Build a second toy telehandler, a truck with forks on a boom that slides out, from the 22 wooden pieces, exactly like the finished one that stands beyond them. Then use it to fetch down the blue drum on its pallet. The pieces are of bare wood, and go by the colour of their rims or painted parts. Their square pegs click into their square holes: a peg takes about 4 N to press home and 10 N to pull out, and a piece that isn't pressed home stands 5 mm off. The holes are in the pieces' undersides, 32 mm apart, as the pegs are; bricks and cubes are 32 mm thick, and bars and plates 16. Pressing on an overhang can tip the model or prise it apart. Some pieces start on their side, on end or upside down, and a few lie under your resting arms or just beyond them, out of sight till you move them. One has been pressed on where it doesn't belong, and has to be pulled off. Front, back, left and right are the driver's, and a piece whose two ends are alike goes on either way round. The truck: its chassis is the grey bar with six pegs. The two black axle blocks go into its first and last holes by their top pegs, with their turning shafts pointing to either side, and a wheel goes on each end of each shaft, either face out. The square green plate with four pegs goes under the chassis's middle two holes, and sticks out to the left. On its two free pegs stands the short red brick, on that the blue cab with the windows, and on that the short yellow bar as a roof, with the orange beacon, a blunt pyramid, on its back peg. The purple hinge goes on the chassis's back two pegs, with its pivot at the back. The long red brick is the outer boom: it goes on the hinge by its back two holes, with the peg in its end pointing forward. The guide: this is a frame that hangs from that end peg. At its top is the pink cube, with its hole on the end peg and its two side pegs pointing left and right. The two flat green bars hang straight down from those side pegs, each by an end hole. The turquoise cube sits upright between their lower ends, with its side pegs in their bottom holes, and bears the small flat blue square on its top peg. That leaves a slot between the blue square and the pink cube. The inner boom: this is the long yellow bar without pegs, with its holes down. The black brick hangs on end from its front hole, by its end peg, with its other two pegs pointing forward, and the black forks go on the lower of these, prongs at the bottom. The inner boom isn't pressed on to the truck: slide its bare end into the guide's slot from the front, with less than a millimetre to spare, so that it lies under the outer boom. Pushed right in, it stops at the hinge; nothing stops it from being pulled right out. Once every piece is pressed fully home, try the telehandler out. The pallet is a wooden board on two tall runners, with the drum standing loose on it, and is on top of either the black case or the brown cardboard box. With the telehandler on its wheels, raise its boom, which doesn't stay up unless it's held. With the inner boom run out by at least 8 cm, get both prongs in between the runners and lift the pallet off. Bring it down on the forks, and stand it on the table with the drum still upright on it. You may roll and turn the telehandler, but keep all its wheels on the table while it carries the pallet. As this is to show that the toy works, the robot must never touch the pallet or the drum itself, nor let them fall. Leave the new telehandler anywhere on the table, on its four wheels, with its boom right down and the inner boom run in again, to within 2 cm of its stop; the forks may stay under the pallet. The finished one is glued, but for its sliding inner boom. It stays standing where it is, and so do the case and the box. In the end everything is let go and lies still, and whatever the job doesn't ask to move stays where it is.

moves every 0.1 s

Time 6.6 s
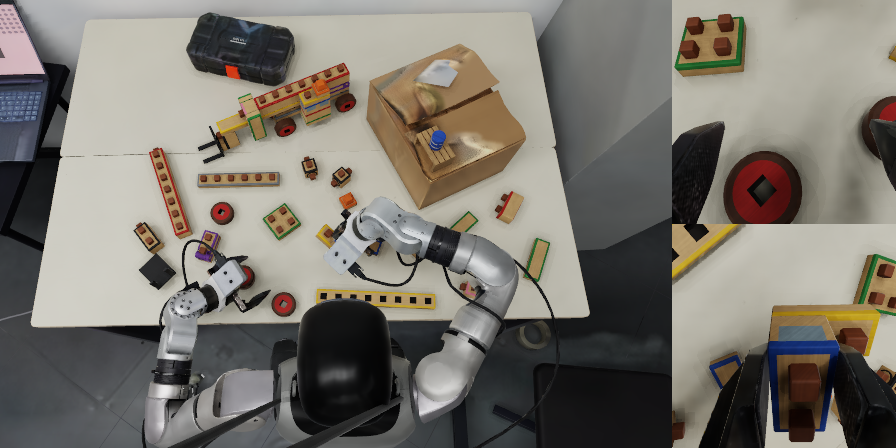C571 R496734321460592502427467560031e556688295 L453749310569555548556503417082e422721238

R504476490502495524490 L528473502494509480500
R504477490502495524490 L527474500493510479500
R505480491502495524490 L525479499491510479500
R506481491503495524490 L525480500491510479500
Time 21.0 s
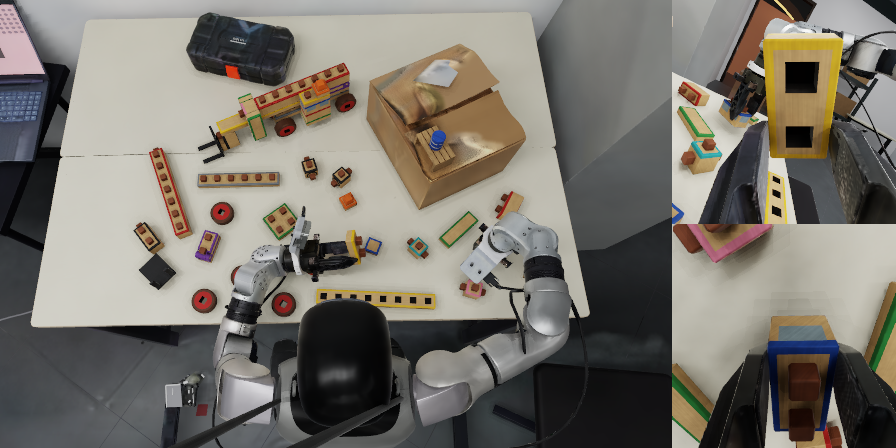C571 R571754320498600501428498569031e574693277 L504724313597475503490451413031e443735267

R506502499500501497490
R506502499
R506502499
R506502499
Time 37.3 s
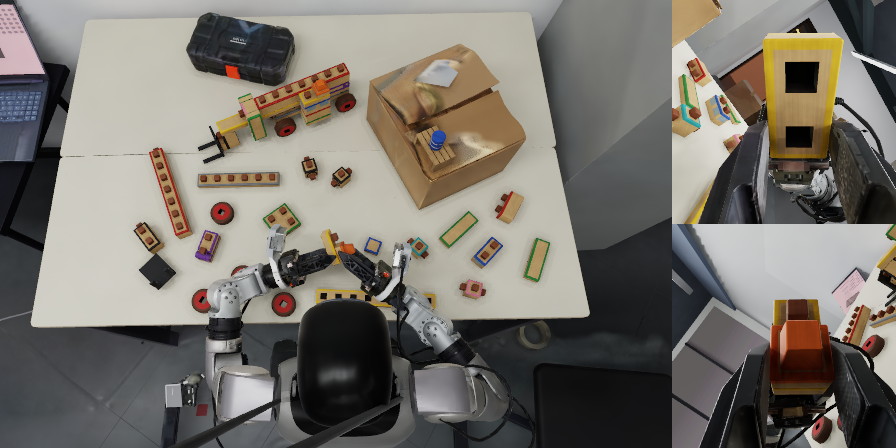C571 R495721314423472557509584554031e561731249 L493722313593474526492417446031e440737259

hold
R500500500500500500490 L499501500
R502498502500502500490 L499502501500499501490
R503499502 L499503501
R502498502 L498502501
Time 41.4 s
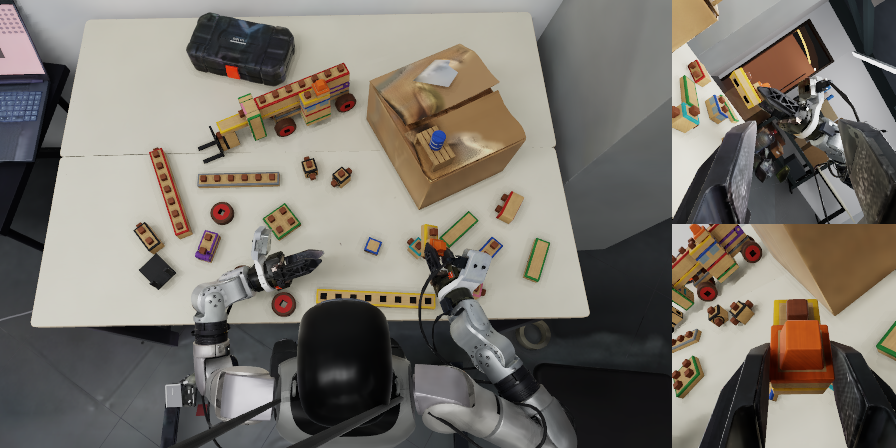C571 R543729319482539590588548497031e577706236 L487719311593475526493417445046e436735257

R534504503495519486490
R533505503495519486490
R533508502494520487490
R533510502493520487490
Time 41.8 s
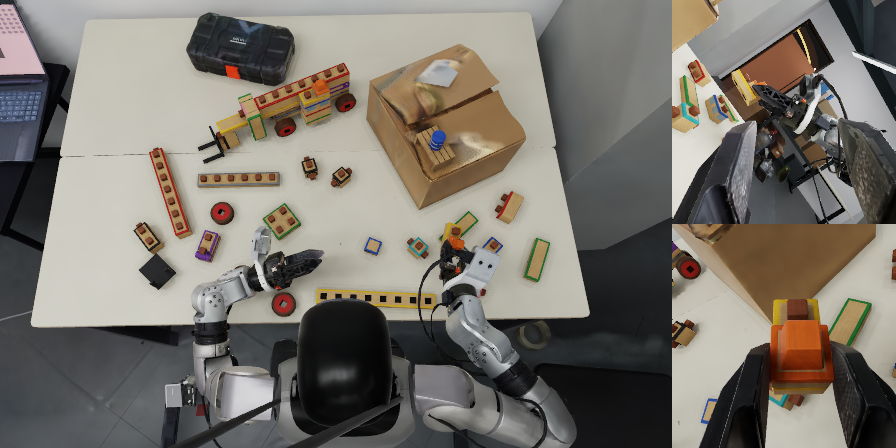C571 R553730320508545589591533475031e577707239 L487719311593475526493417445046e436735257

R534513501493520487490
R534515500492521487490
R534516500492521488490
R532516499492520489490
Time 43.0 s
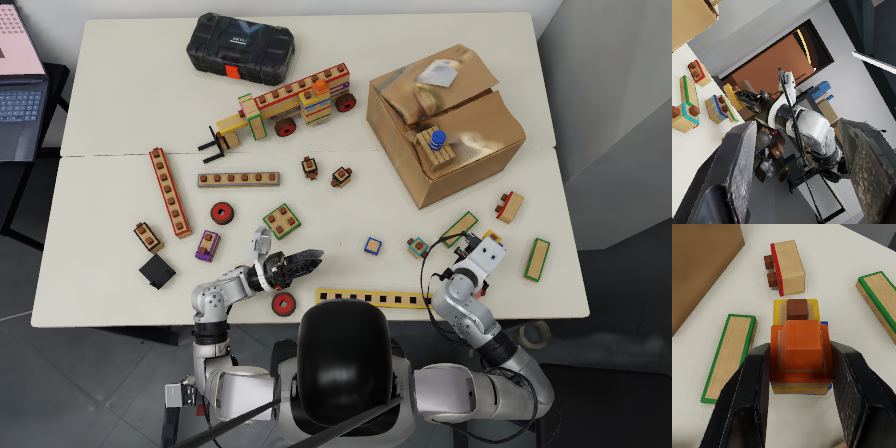C571 R570741321554552566575504434031e574716252 L487719311593475526493417445046e436735257

R513504500498507496490
R512503500499507496490
R510501500499505496490
R508498500500503497490
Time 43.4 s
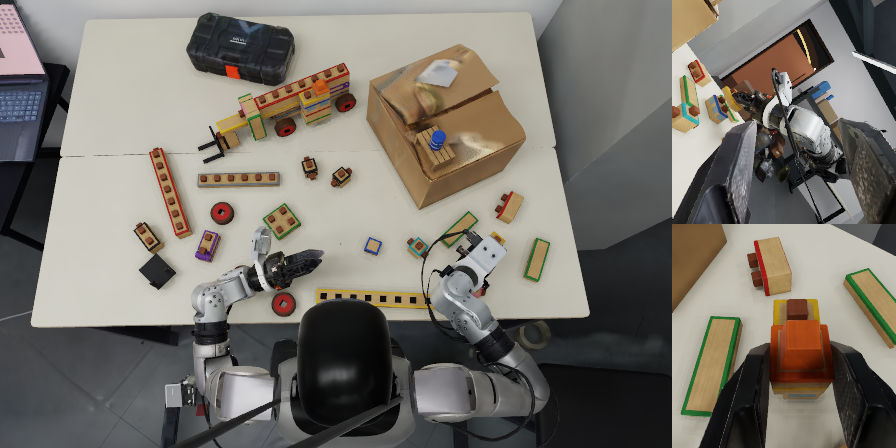C571 R572743320559552561572500431031e573718253 L487719311593475526493417445046e436735257

R506497500
R505496500
R505496500
R505496500
R504497500
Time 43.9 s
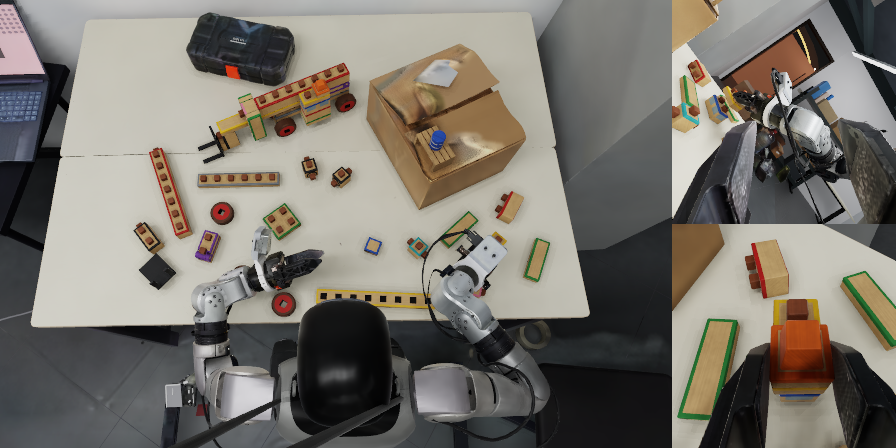C571 R573743320560552561572500430031e574718253 L487719311593475526493417445046e436735257

R503498500
R502499500
hold
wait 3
R501504500
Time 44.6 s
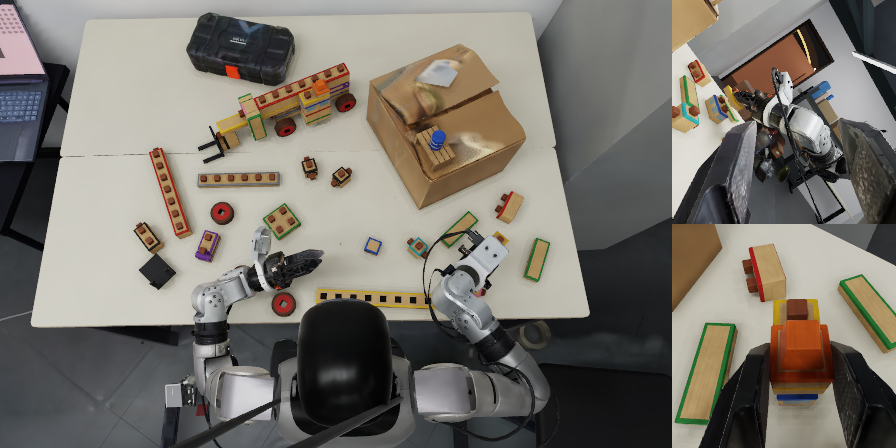C571 R574742320561551561571499429031e574718253 L487719311593475526493417445046e436735257

R500507500
R500508500
R498508500
R498507500
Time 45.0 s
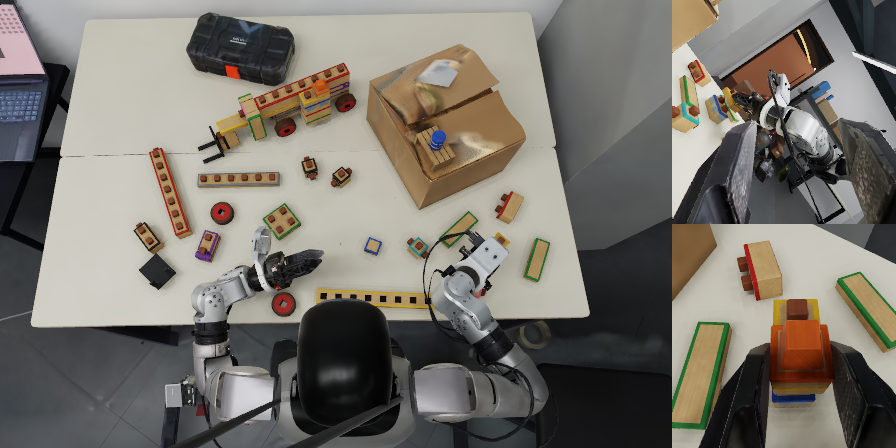C571 R574744320562550560570499429031e573718252 L487719311593475526493417445046e436735257

R498506500
R498505500
R498506500
R497508500
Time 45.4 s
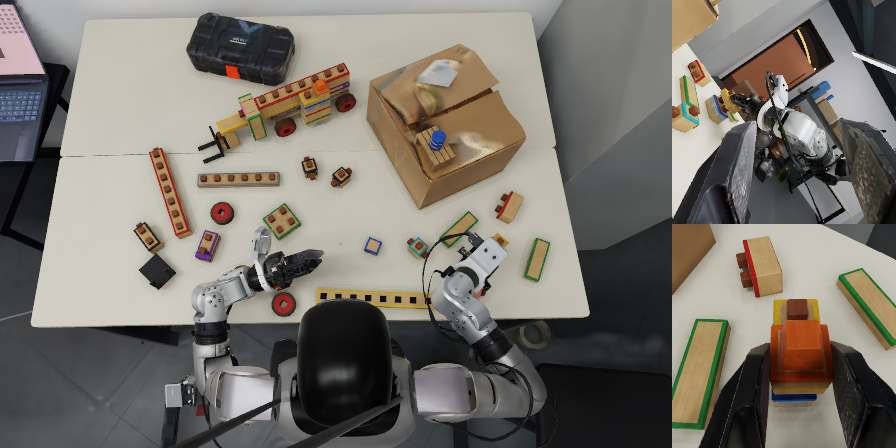C571 R575746320562550560570499429031e573719252 L487719311593475526493417445046e436735257

R497507500e495507496
R498504500e496506496
R498504499
R498504499
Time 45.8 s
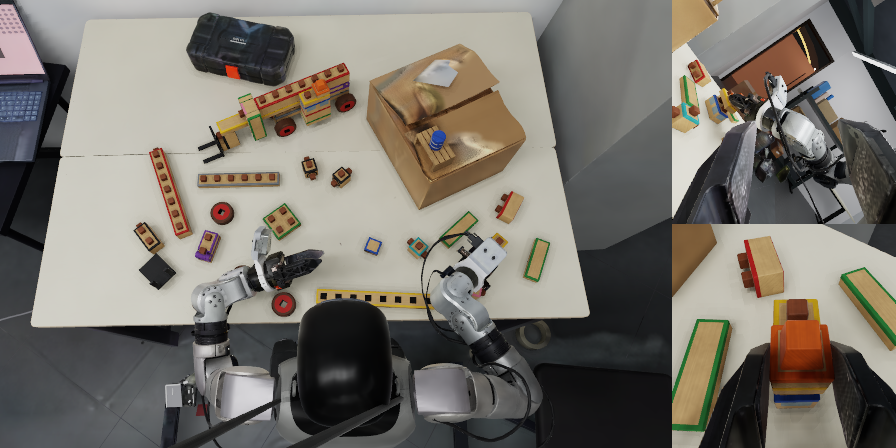C571 R574746321562550561570500429031e572721252 L487719311593475526493417445046e436735257

R498504498
R498504498
R498504498
R498504498
R498500499
R499496500499499501490
R498496500
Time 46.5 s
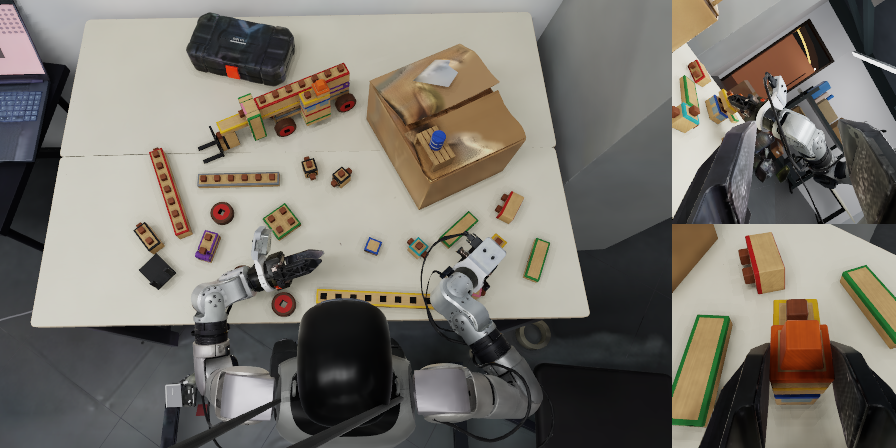C571 R574747320561551561571499430031e572721252 L487719311593475526493417445046e436735257

R499495501
R499495502
R499496502
R499496502
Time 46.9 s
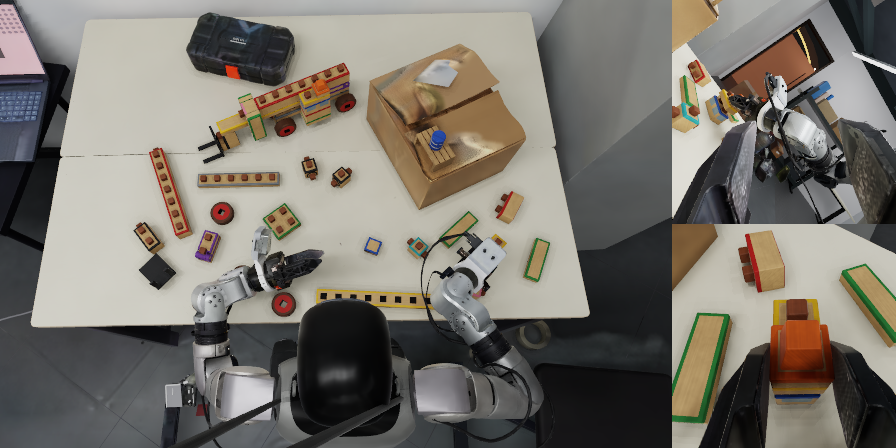C571 R574746320561551561571499430031e572720252 L487719311593475526493417445046e436735257

R500496502
R500497501
R500498501
hold
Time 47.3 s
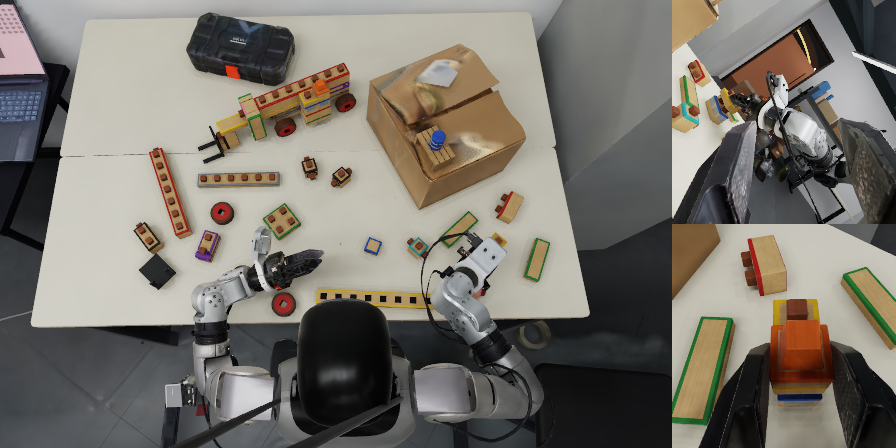C571 R574745321561551561571500430031e572720252 L487719311593475526493417445046e436735257

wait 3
R500501498
R501502497
R500503497
hold
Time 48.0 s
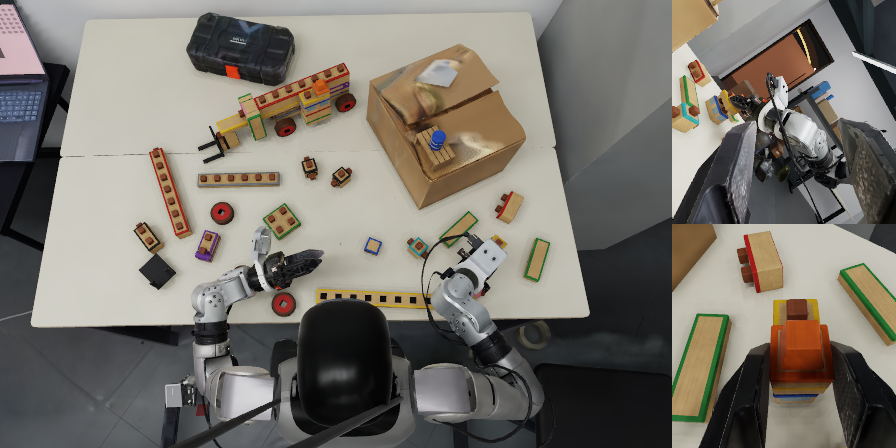C571 R574746320561551561571500429031e572720251 L487719311593475526493417445046e436735257

R500503500
R500505499
R500505499
R500504499
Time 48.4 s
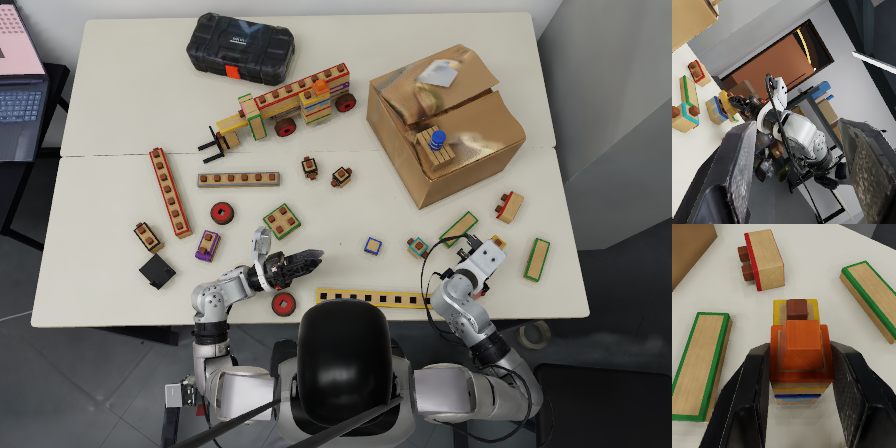C571 R574747320560551561571500430031e572721251 L487719311593475526493417445046e436735257

R500503499
hold
hold
hold
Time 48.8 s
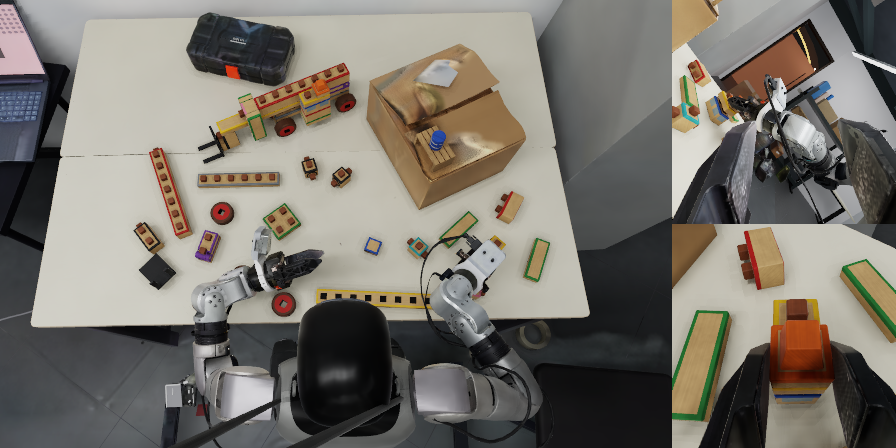C571 R574747320561551561571500430031e571721251 L487719311593475526493417445046e436735257

hold
R498509497497500500490
R496517495495500502490
R497516495495500502490
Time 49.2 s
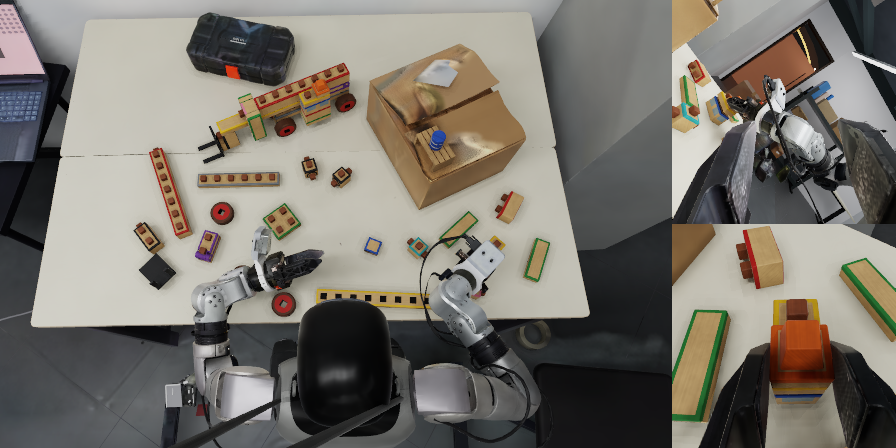C571 R574748320561551561570500429031e571721251 L487719311593475526493417445046e436735257

R495520492493499503490
R494523490491498504490
R494521490492499504490
R494519491492499504490
R494519491492499504490
R494519491492499504490
R494519491493499504490
R497508496497499501490
R500498501501499499490
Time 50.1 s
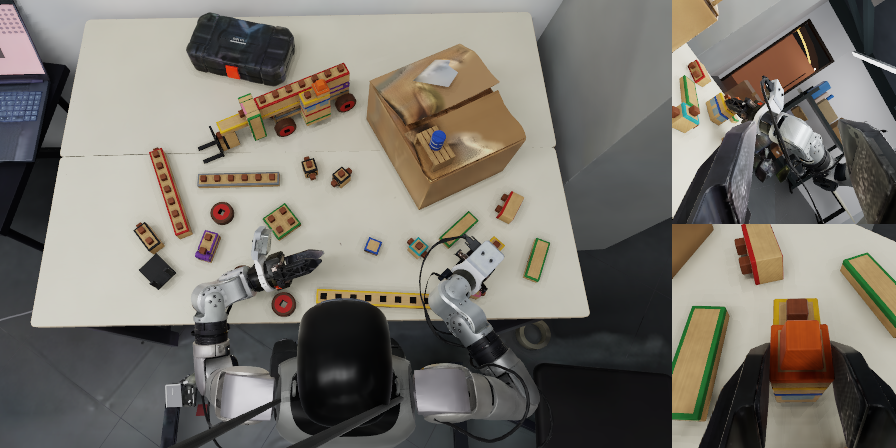C571 R574749320561551560570500429031e571722251 L487719311593475526493417445046e436735257

Re496505497
Re496505497
hold
hold
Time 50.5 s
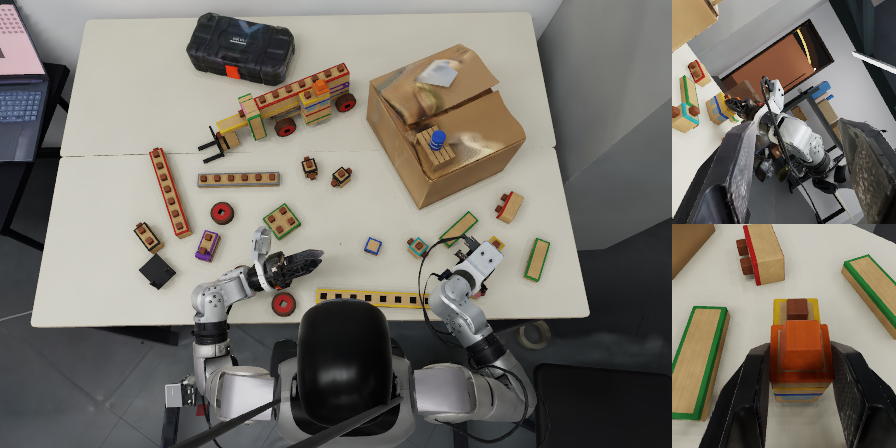C571 R574749320561551561571500429031e570723250 L487719311593475526493417445046e436735257

hold
hold
R500501499500500500516
R500501499500500500516
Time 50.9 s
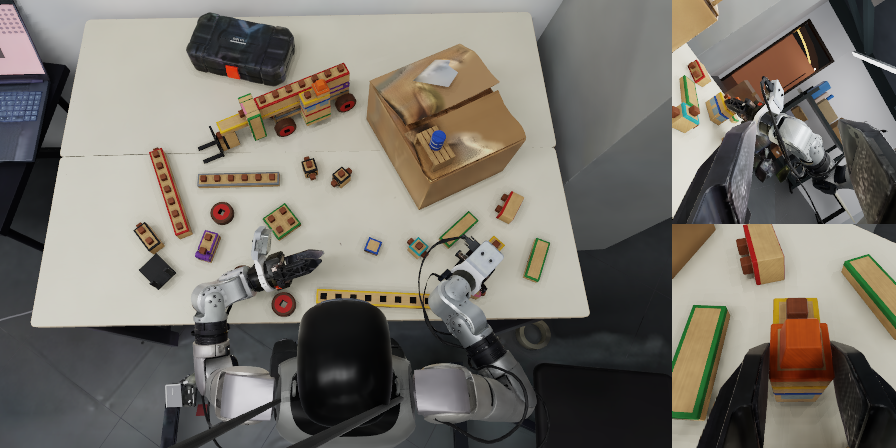C571 R574749319561551561571499430038e570723250 L487719311593475526493417445046e436735257

R500501500500500500513
R500498502
R500498502
R499498501
hold
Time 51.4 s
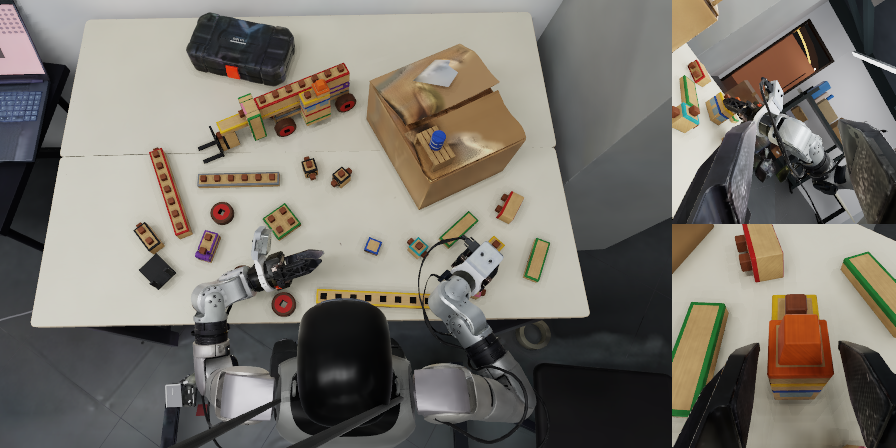C571 R573750319561551561571499430045e570723250 L487719311593475526493417445046e436735257

R500488501
R499477501
R493466508501495500500
R487461514502491500500
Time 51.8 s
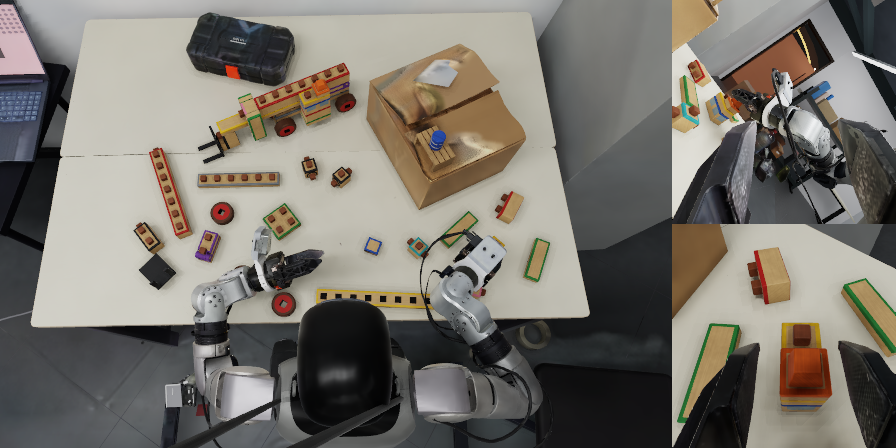C571 R572740322560548564574500432045e572720252 L487719311593475526493417445046e436735257

R480460521503485499500
R476461524504481499500
R473465524504479498500
R471468524503478498500
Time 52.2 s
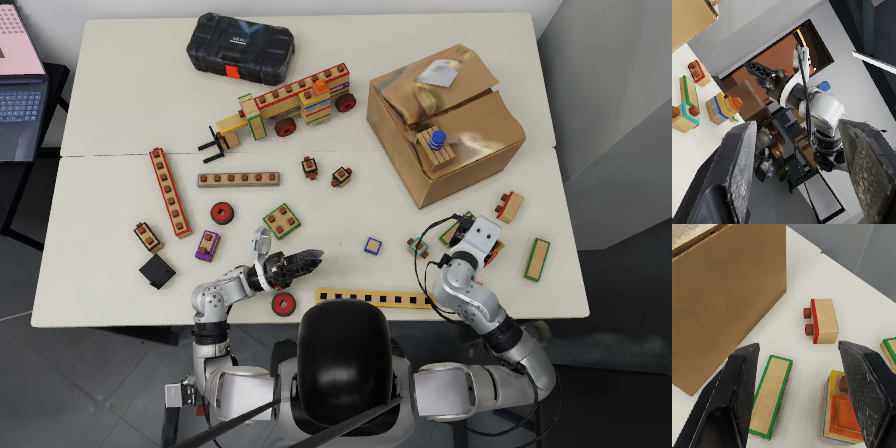C571 R564726331545541579587500450045e575713259 L487719311593475526493417445046e436735257

R469471522502478497500
R469473520501478497500
R470478517501478497500
R470481515500479496500
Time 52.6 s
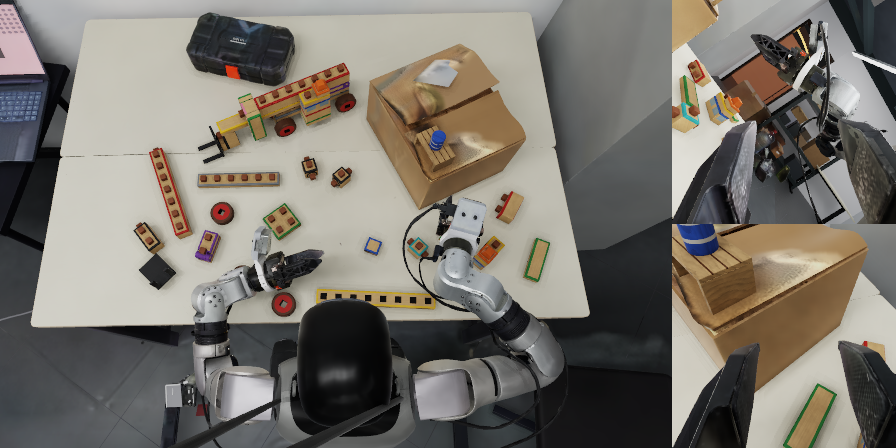C571 R553715338523536590597497476045e577707265 L487719311593475526493417445046e436735257

R470484513499479496500
R470486512498479496500
R471492508497479495500
R471494507497479495500
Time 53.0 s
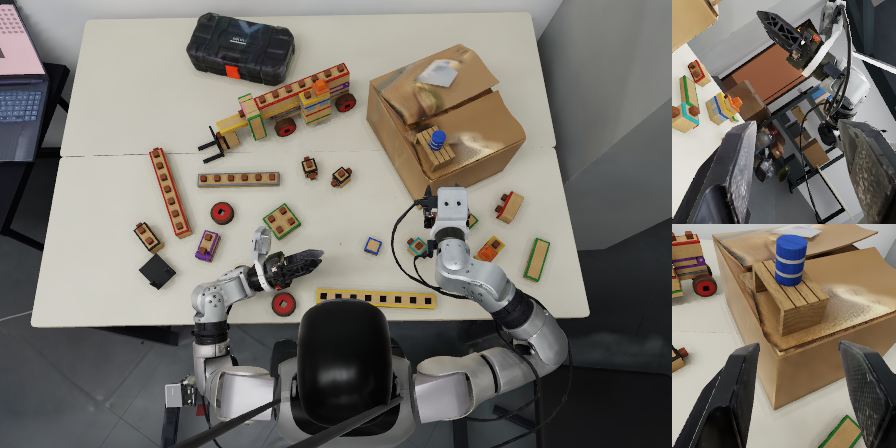C571 R542709342500535594600491503045e576702270 L487719311593475526493417445046e436735257

R472497504496479495510
R473498503496479495510
R475502500495480494506e496497510
R477505499495480493500e495499511
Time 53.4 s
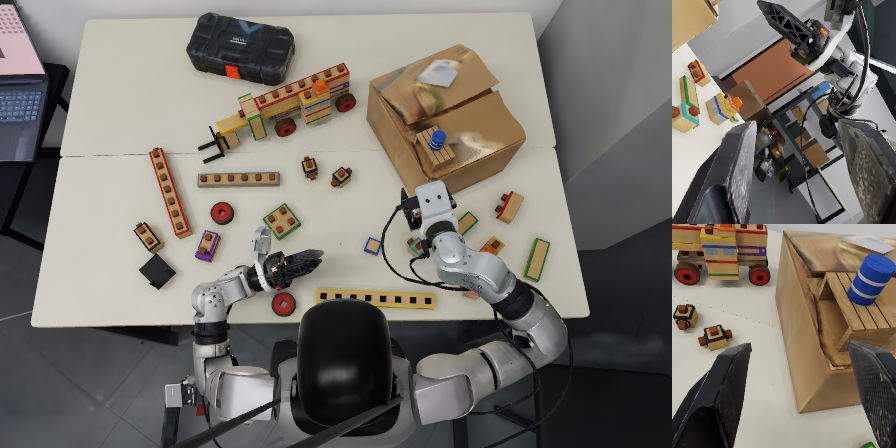C571 R530709342477540589594485531055e575699273 L487719311593475526493417445046e436735257

R479508497494481493500
R481511496494481492500
R482515494493481493500
R484518493492481492500
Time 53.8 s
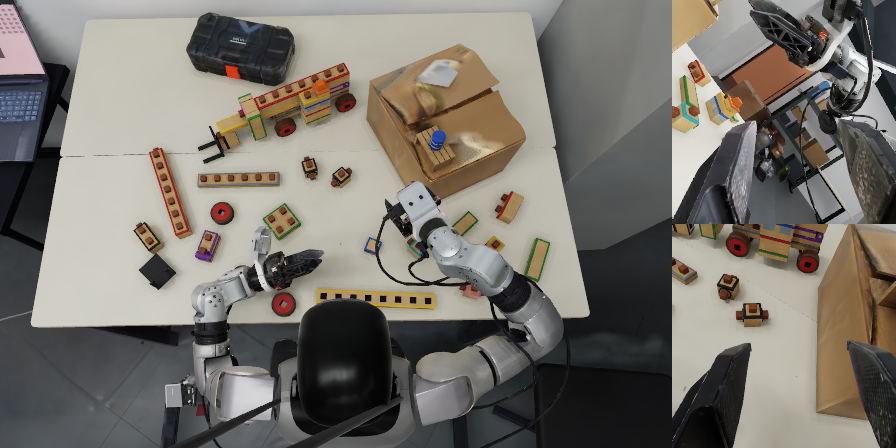C571 R522713340459549577581480555055e574698276 L487719311593475526493417445046e436735257

R487521491491482492500
R489524490490483492500
R492529489489484491500
R493531488489484491500
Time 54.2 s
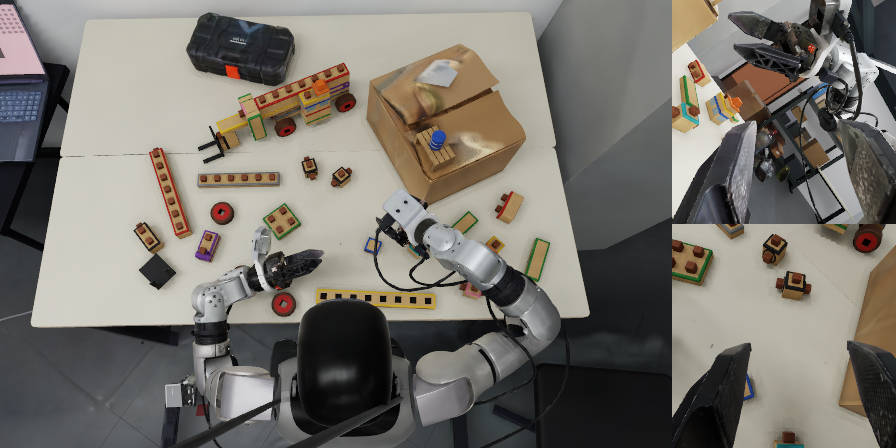C571 R518723335450563559564481575055e573698279 L487719311593475526493417445046e436735257

R496535487487485491500
R497536487486486491500
R499523493491492494500
R502525493492494494500
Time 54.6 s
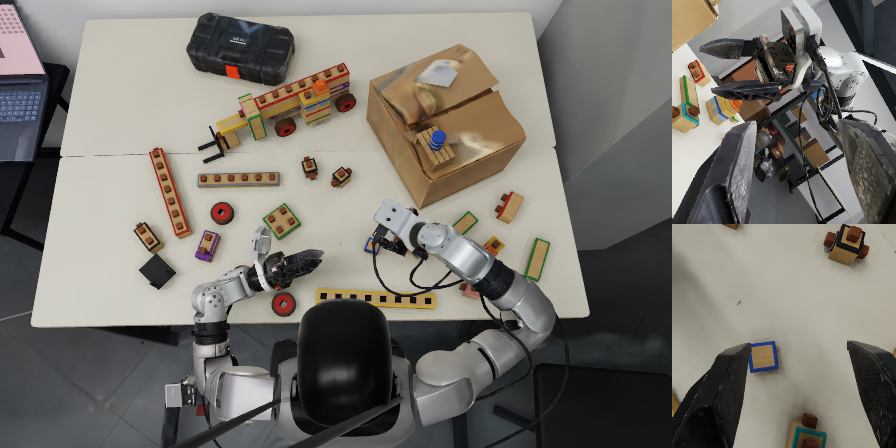C571 R516733331448575542550486585055e571698281 L487719311593475526493417445046e436735257

R502527492490494494500
R501526493491494495500
R501522496493496496500
R501519498494497497500
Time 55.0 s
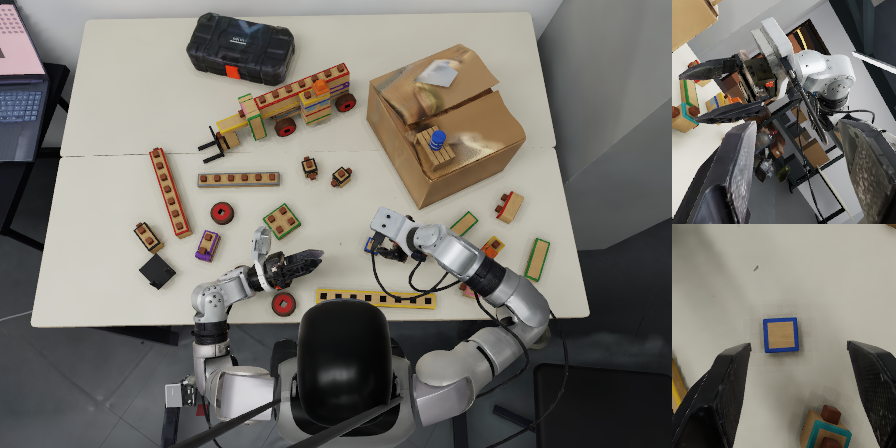C571 R517744327452583529543494590055e570700283 L487719311593475526493417445046e436735257

R501516499495498498500
R501512501497499498500
R500508501498499499500
R500507501498499499500
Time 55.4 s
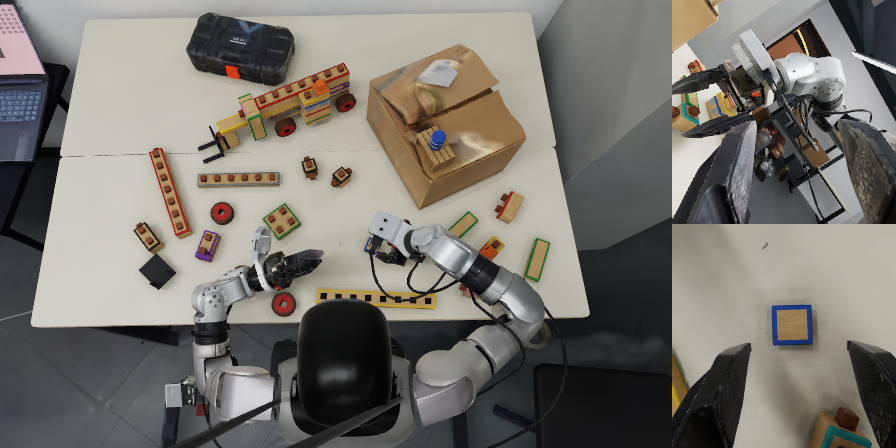C571 R517749326453585523540497592055e569701284 L487719311593475526493417445046e436735257

R500505502498499499500
R500505502
R500504502499500500500
R499504502499500500500
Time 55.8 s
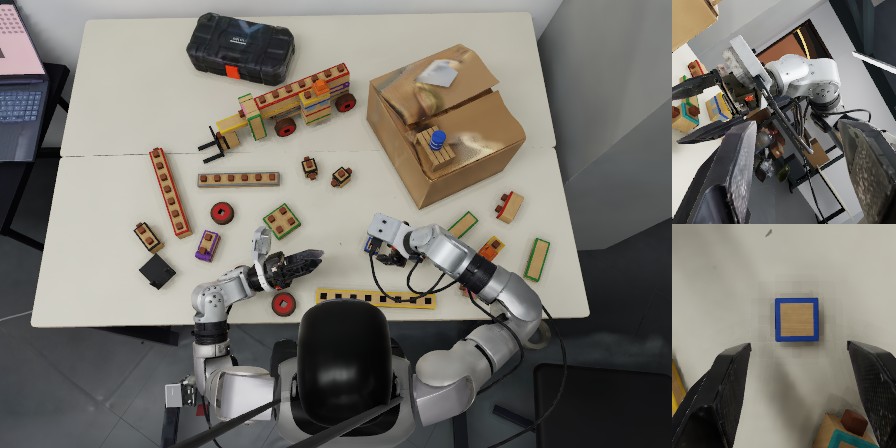C571 R517752325454587520539499592055e568702284 L487719311593475526493417445046e436735257

R499502502
R499499503
R499496504
R499496505
R499496504
